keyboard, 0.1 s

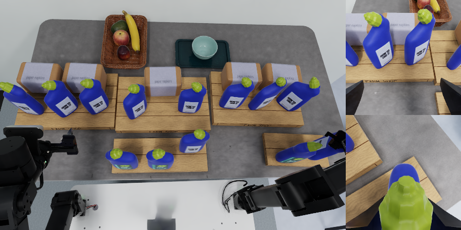R 617 740 203, 24 86 45, 84 5 -55, 37. L -300 639 194, -2 62 78, 100 1 2, 87. Camera 932, 5 93 37, 100 -6 0

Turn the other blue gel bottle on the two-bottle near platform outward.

R> s3 e10 x37
